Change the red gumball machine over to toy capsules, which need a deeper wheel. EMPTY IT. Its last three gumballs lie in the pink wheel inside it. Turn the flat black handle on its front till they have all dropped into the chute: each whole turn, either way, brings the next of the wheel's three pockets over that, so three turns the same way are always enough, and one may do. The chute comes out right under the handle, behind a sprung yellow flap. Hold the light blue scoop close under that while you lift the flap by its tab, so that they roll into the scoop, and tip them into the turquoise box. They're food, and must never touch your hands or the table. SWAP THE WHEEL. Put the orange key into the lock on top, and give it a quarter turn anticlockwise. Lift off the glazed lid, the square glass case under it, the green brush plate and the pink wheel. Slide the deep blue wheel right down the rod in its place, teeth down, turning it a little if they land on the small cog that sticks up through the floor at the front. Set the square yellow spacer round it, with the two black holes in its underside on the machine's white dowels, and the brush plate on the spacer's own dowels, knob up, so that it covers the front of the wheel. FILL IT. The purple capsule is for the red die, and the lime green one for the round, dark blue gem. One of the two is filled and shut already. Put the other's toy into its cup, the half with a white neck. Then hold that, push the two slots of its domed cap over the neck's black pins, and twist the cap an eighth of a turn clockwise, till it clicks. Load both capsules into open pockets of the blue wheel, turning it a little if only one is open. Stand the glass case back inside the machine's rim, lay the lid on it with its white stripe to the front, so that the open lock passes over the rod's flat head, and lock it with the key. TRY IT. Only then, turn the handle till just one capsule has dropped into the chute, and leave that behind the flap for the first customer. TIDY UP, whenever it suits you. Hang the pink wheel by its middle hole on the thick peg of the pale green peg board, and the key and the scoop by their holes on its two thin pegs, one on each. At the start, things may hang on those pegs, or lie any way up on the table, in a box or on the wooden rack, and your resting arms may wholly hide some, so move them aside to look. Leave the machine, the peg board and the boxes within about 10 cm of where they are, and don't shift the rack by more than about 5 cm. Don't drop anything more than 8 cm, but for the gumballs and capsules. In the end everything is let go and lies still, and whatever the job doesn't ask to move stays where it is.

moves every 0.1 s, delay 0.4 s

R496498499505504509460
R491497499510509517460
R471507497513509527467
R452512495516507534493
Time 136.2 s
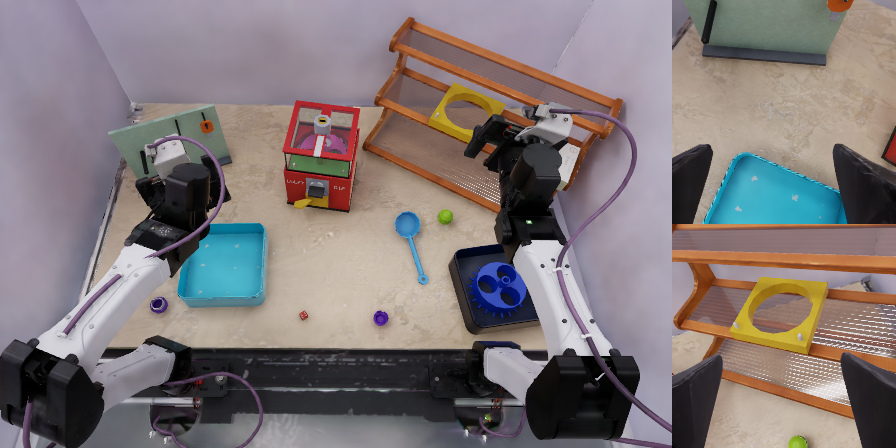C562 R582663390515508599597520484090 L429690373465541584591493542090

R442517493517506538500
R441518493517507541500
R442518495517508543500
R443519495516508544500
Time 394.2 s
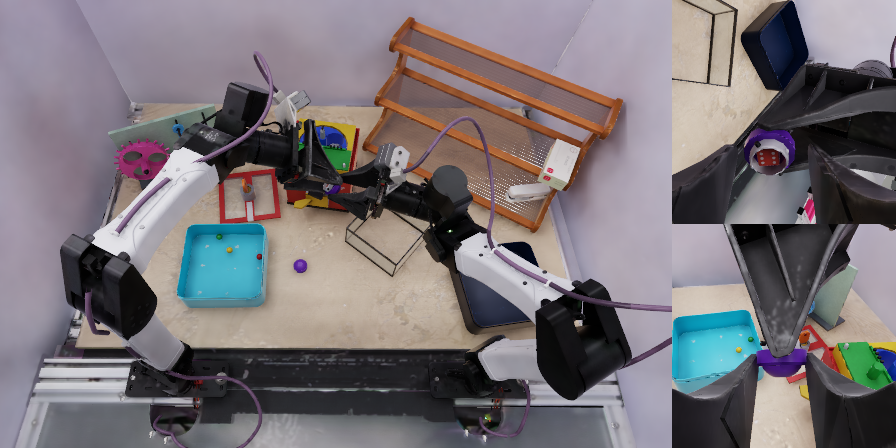C562 R501669361404493528529487595035 L503670363586548516551418473053

R556468541501519501490 L464529494508509525500
R548473534501516500490 L479560494506514535500
R540480529500513500490 L486586496502515542500
R527487519499508500490 L491599497499516546500
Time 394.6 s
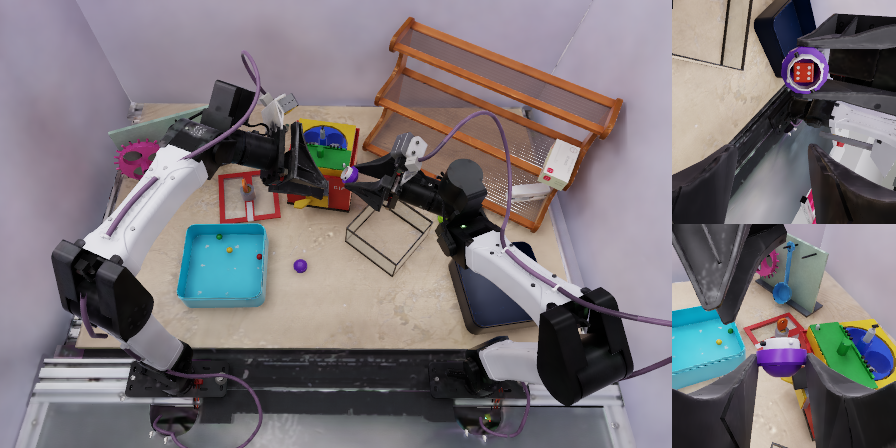C562 R511667369409495540540489591035 L494670362583553516555421474053

R518490514500506500490 L490598498500516547500
R508495508 L488592498502516546500
R503498505 L487587499504516545500
R502499504 L489580496503515541500
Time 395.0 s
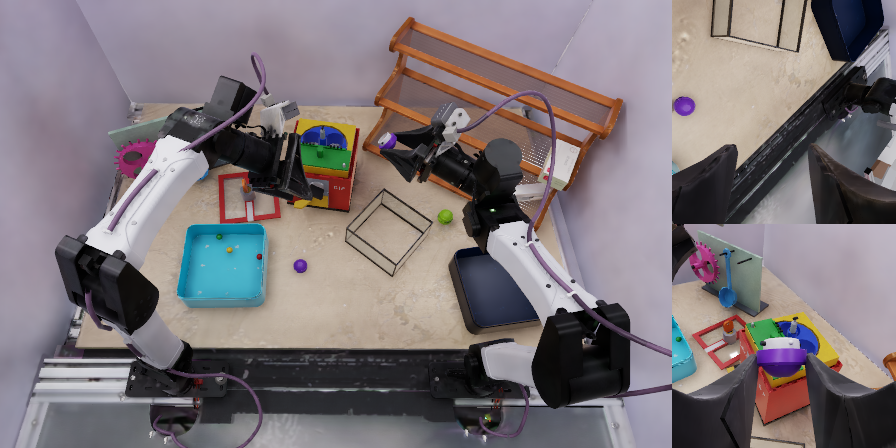C562 R527658380417492556556486581035 L488681361567573512571441461053

R502499504 L491576493501514537500
R502498504 L491562493499510530500
R502499504 L491549494499508524500
R501501503 L491533496499505516500
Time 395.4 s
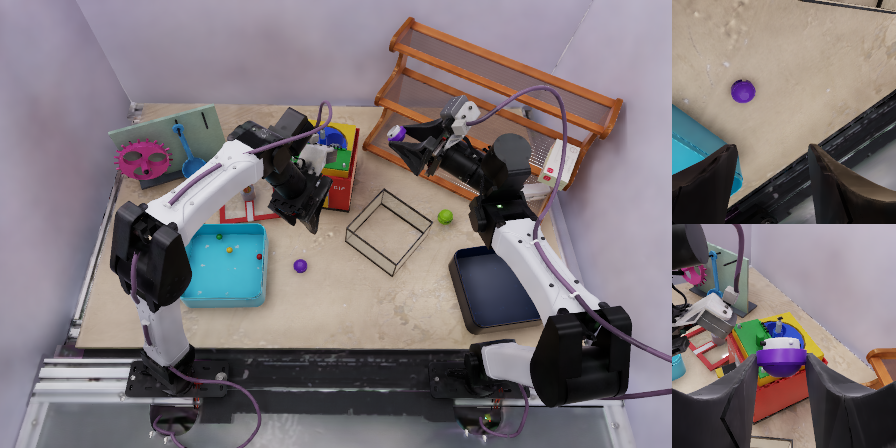C562 R530657382419492558559486580035 L489710359529596504581478446053

R501503502 L492521497499503511500
R500504502 L494513498499502507500
R500502501 L495511498499501506500
L496510497499501505500
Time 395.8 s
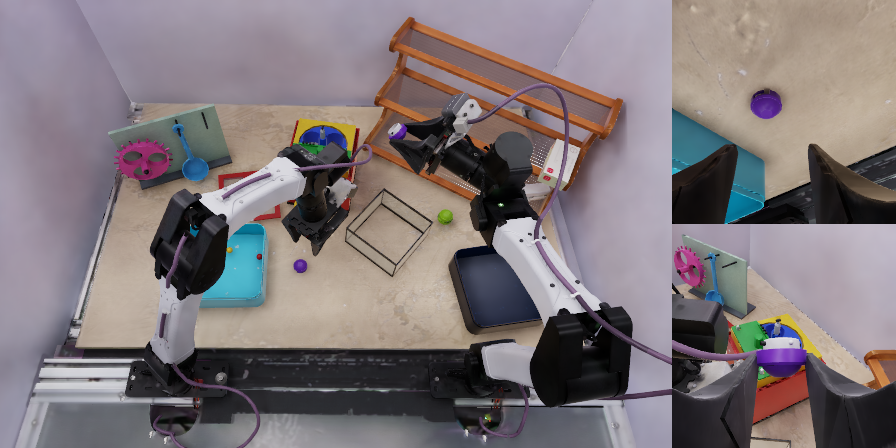C562 R530656382419492559559486579035 L489725357508600501578494438053

L496510496498501505500
L496510496498501504500
L496509496498501504500
L496509496498501504500
